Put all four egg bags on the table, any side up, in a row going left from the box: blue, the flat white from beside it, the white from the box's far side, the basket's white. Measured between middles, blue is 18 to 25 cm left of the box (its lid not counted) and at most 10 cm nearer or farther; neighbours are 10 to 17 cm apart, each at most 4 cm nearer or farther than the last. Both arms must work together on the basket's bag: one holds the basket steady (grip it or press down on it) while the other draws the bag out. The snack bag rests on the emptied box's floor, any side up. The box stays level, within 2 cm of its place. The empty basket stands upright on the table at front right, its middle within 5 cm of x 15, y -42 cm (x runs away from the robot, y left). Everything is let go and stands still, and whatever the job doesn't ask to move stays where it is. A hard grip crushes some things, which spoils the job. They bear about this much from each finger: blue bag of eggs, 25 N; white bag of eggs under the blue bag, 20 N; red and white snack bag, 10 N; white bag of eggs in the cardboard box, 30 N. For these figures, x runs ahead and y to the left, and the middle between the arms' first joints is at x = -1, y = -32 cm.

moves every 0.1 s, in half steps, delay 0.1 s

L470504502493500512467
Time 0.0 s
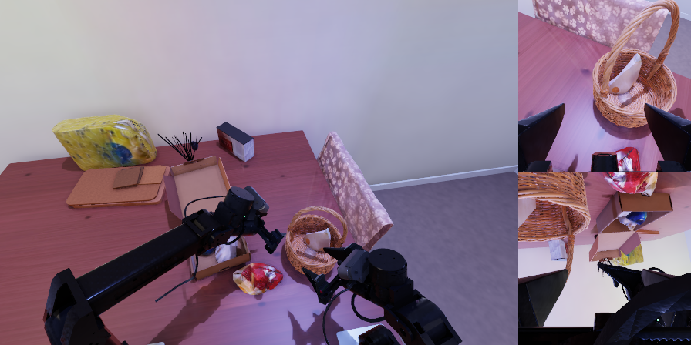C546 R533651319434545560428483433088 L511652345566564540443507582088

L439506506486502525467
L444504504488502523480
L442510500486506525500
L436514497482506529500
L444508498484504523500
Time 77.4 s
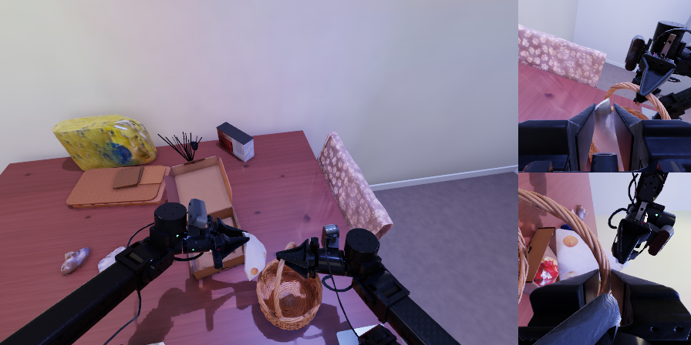C546 R509640316402510516491401508013 L489637327592529526466528590019

R502506506 L448502500498488504500
R502506506 L438502501498486504500
R502504506 L423502506496480504500
R502504506 L450500500498488502500
R502506506 L450502500498490504500
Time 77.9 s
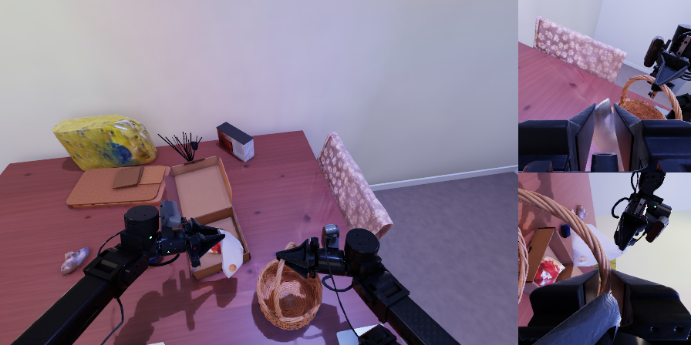C546 R509640316402510516491401508013 L474636329587531538453528584019

R502506506 L438502501498486504500
R502504506 L423500504498482504500
R502504506 L452498500500490502500
R502506506 L452500498498490504500
R502506506 L440496500500486504500
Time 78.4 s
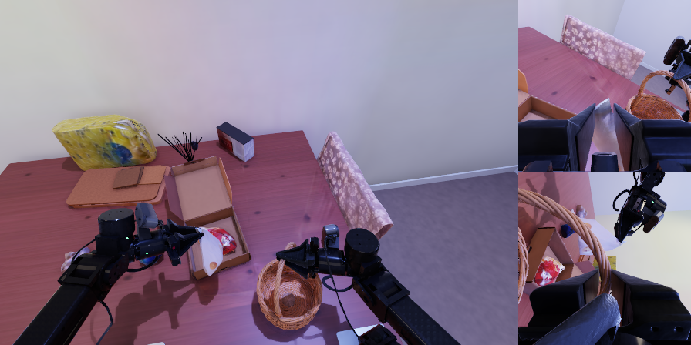C546 R509640316402510516491401508013 L461637330581535547443529577019

R502504506 L426496503500482504500
R502504506 L452498498500490502500
R502504506 L454498499500492502500
R502506506 L442496500500488502500
R502504506 L426496503500482504500
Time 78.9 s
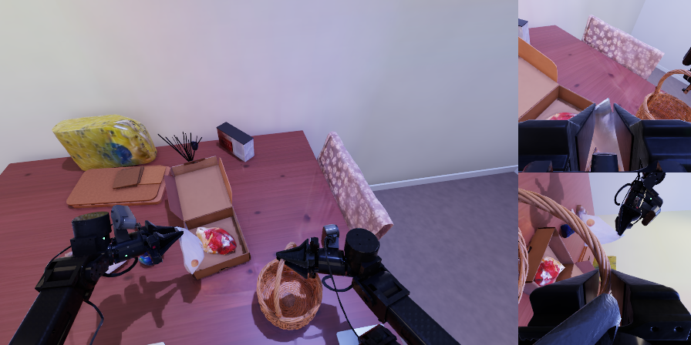C546 R509640316402510516491401508013 L445637332572538558432527568019

R502504506 L454498499500490502500
R502506506 L454500499500492502500
R502506506 L442498500500488502500
R502504506 L428500501500484504500
R502504506 L456498497500490502500
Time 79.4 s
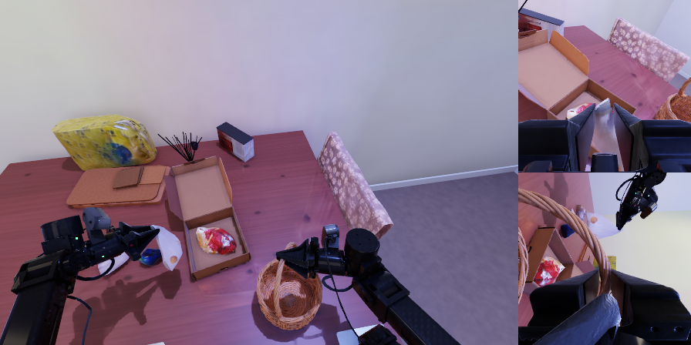C546 R509640316402510516491401508013 L429637333562541567422526557019

R502506506 L456498497500492502500
R502506506 L444498500500488502500
R502504506 L428500501500484502500
R502504506 L456500499500490502500
R502506506 L456498499500490502500
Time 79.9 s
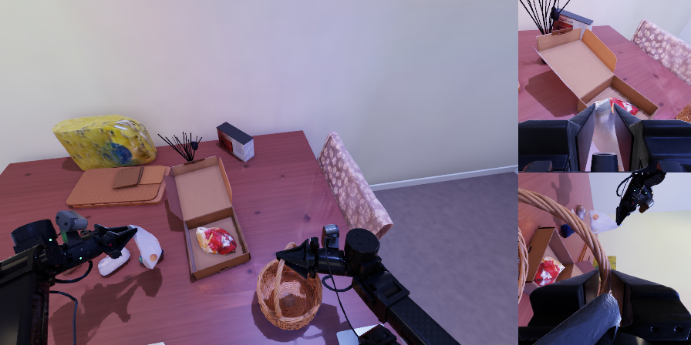C546 R509640316402510516491401508013 L415638334553544573415524547019

R502506506 L444498500500486502500
R502504506 L428502501500482502500
R502504506 L454500501500490502500
R502506506 L454500501500490502500
R502504506 L442502500498486504500
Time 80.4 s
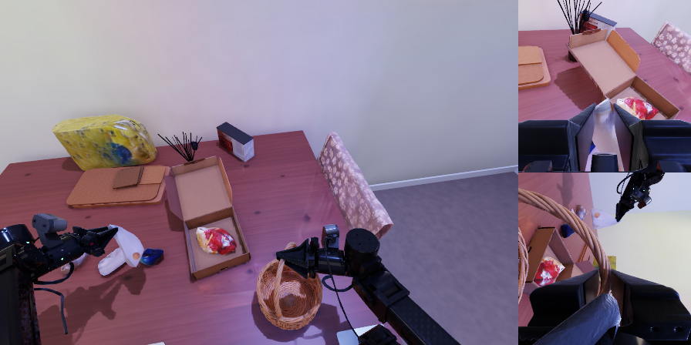C546 R509640316402510516491401508013 L402639334543546578410523537019

R502506506 L426504501498480504500
R502504506 L452504500498488502500
R502504506 L450502500500488504500
R502506506 L440502502500484504500
R502506506 L424504502500480506500
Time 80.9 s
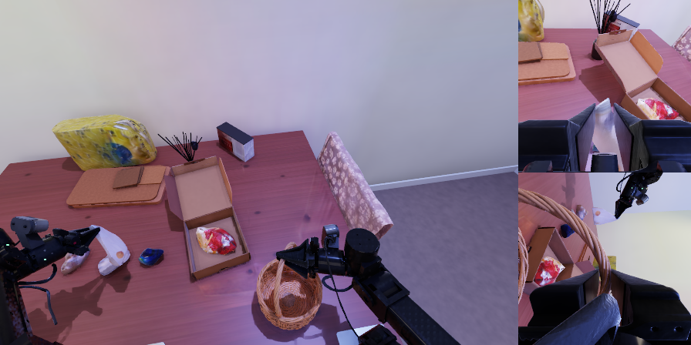C546 R509640316402510516491401508013 L386640335531548582405521524019

R502504506 L450502502500486504500
R502504506 L450502500498486502500
R502504506 L438500501498484502500
R502506506 L422504502498480504500
R502506506 L448502502498486502500
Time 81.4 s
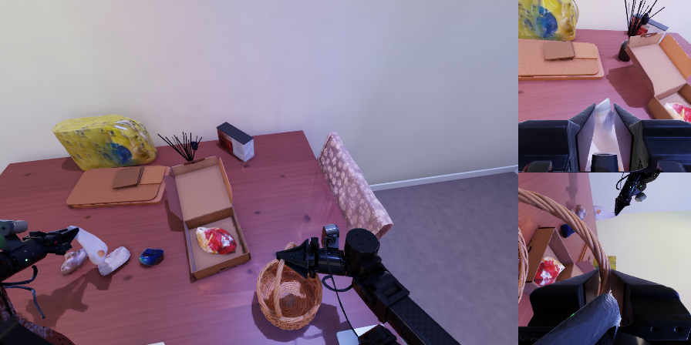C546 R509640316402510516491401508013 L371642335518550584402518511019

R502504506 L450502502500486502500
R502504506 L438502501500482502500
R502504506 L420504502498478504500
R502506506 L446500502498484502500
R502506506 L448502502498486502500
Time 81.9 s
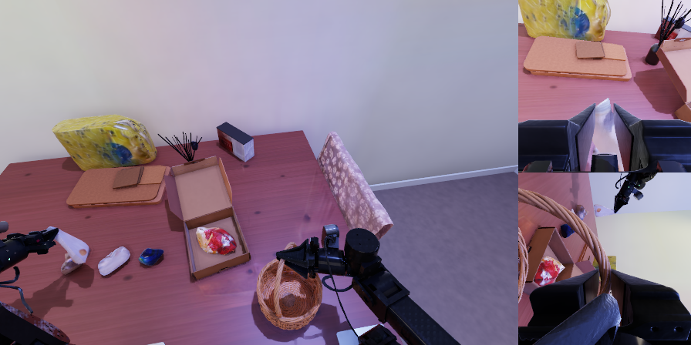C546 R509640316402510516491401508013 L357643335506552585401515498019

R502506506 L438502503498484502500
R502504506 L420506502498478504500
R502504506 L446502502500484502500
R502506506 L446500502500484502500
R502506506 L436500503500482504500
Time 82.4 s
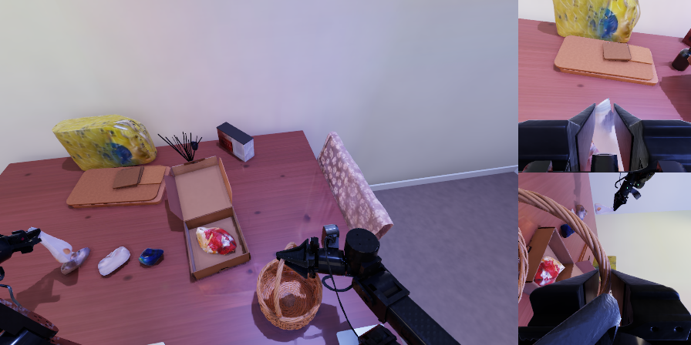C546 R509640316402510516491401508013 L343644336495553585402513486019

R502504506 L418504502498478506500
R502504506 L444502502498484502500
R502506506 L444502502500484502500
R502506506 L436502503500482502500
R502504506 L418504502498478504500
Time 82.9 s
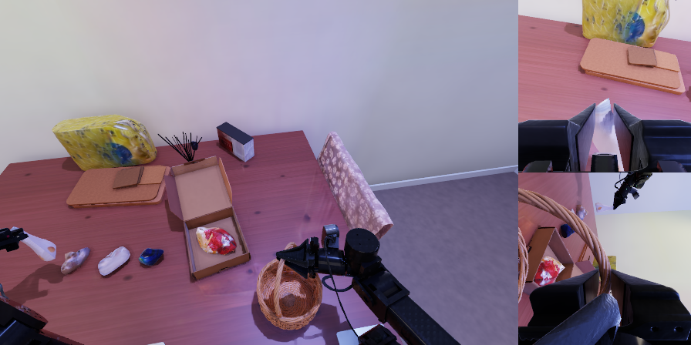C546 R509640316402510516491401508013 L328645336482554582404510473019

R502504506 L444502500498484504500
R502506506 L444504500500484504500
R502506506 L434506503500482504500
R502504506 L418510502500478504500
R502504506 L444506500500484502500
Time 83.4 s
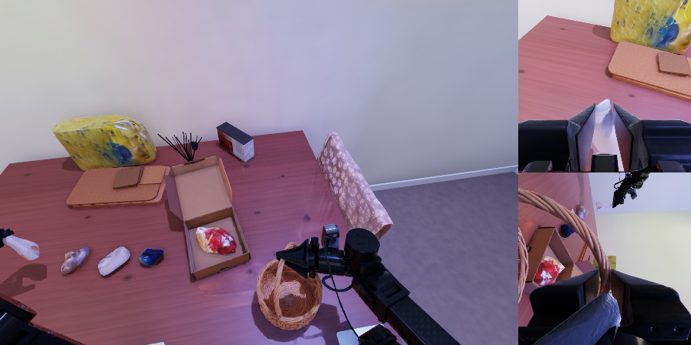C546 R509640316402510516491401508013 L312647337470555578409507460019

R502506506 L460526499500488502500
R502506506 L466548502500490502500
R502504504 L460568501500488502500
R502504506 L474574500500492500500
R502506506 L486564499
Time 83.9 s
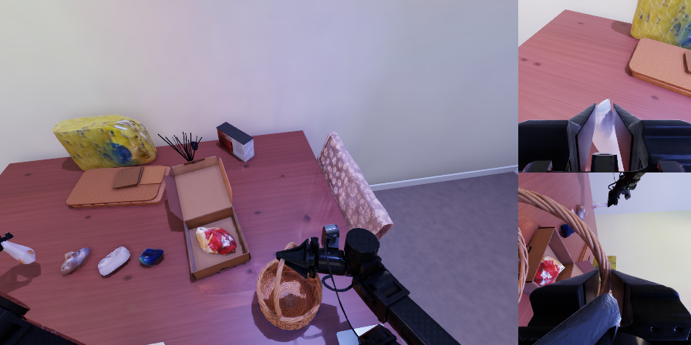C546 R509640316402510516491401508013 L305659337464555575412506454019

R502506506 L494552502
R502504506 L494542502
R502504506 L496534502
R502506506 L496518500
R502506506 L496516500
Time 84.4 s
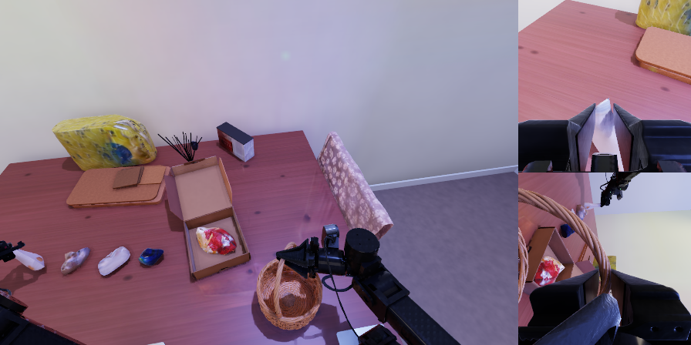C546 R509640316402510516491401508013 L304669337464555575412505454019

R502506506 L498518500
R502504506 L500522500
R502504504 L500520500
R502506506 L498518502
R502506506 L498518502
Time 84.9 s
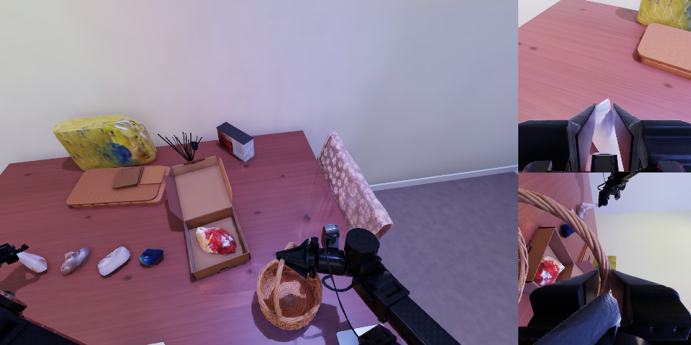C546 R509640316402510516491401508013 L304672337463555575412505453019

R502504506 L498518500
R502506506 L498512500
R502506506 L500506500
R502506504
R502506504
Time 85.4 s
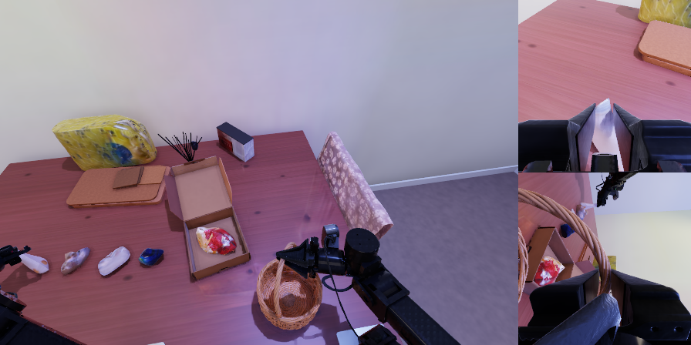C546 R509640316402510516491401508013 L304674337463554575412505453019

R502504506
R502504506
R502506506
R502506506
R502504506498504498540 L500502500498498500540
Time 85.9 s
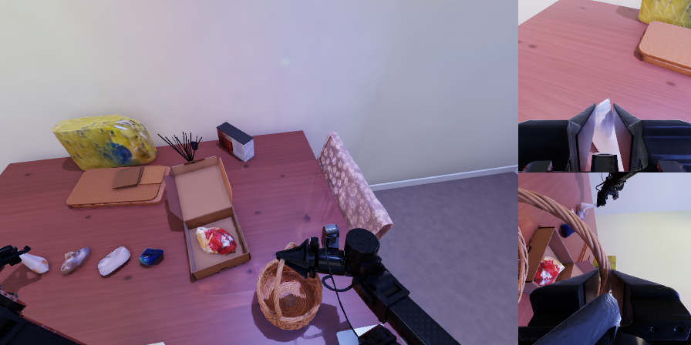C546 R509640316402510516491401508013 L304674337463554576412505453019

R502504506498504498540 L500502500498498500540
R502500502500502500539 L500502500498500500534
R498480494508496505519 L500500500500500500514
R498480494508494505505
R498486496506496504500
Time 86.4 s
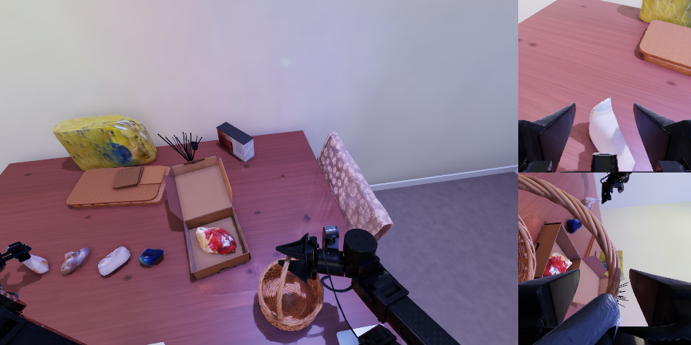C546 R510642317403513519489401511059 L304674337463555575412505453064

R498492496
hold
hold
hold
R522498496 L509478483
R547496491 L519456465
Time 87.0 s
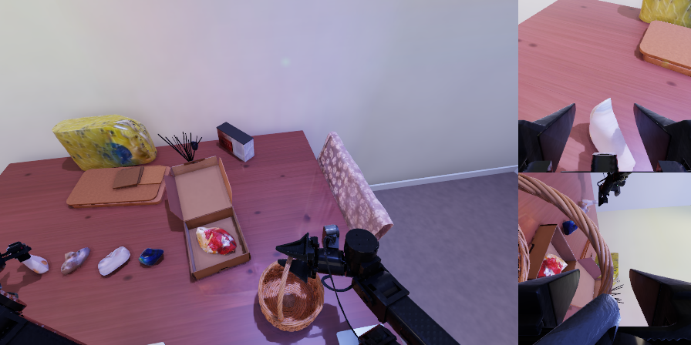C546 R511641317402511519491401509059 L305674336463555575412505453064

R535498491 L514462473
R531500488 L514468475
R535498491 L520476475
R535496491 L518466471
R521498491 L511478481
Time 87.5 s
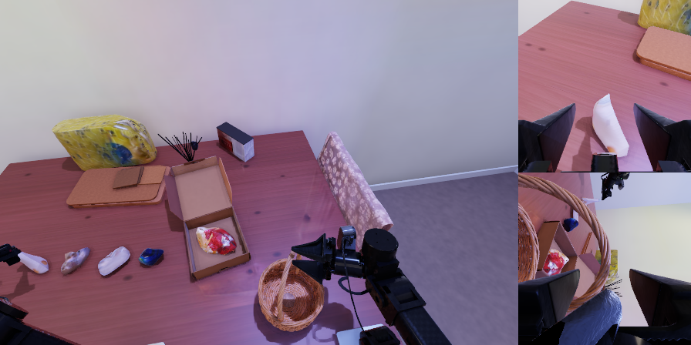C546 R520640316402511519491401510059 L307663329461554575413504452064

R517498493 L513486487
R519498493 L511486487
R519498493 L511482487
R515498493 L509486489
R513498493 L509488491
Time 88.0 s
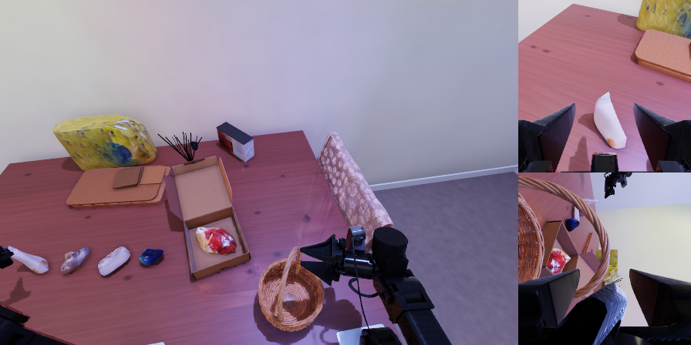C546 R524639315402511519491401510059 L309660326462554575412505452064

R510498495 L509486491
R510500495 L509486491
R512500495 L509486491
R508500495 L506490494
R502500496 L504494498
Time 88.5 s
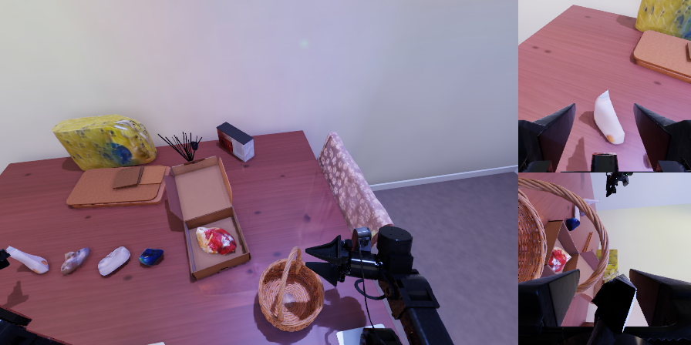C546 R527639314402511519490401510059 L310658324462554575412505452064

hold
hold
hold
hold
hold
hold
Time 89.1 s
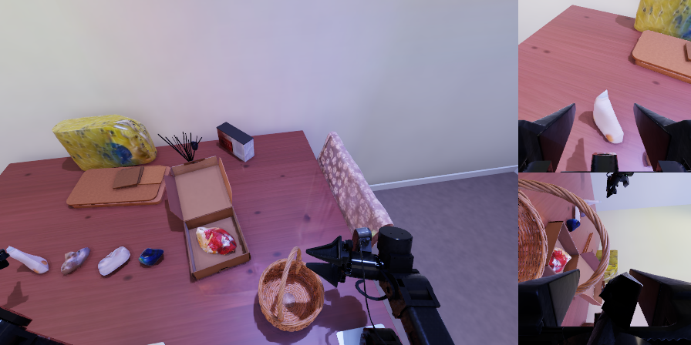C546 R526639314402511518491401510059 L311657324463554575412505453064

hold
hold
hold
hold
hold
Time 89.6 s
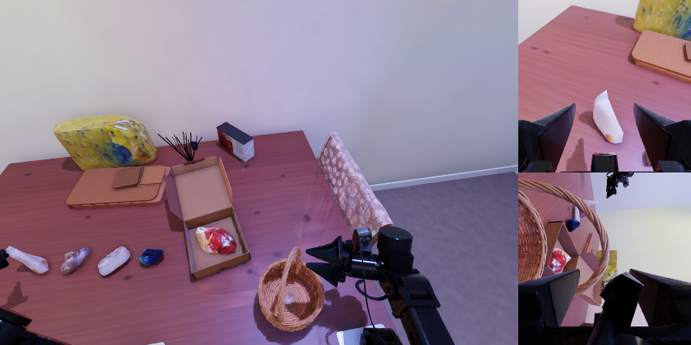C546 R526639314402511518491401509059 L311657324463554575412505453064

hold
hold
hold
hold
hold
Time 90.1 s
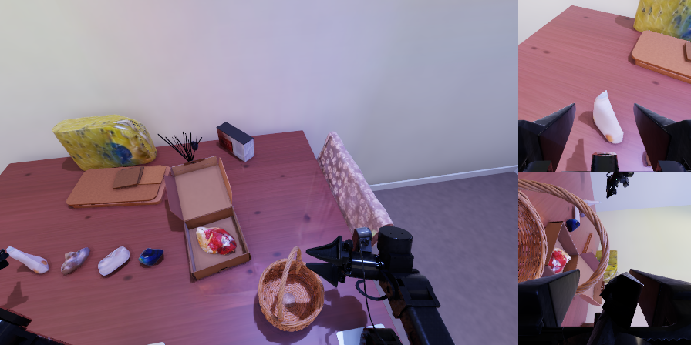C546 R526639314402511518491401509059 L311657324463554575412505453064

hold
hold
hold
hold
hold
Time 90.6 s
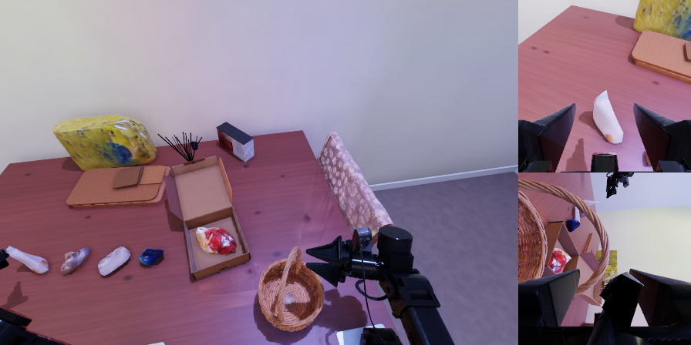C546 R526639314402511518491401509059 L311657324463554575412505453064

done
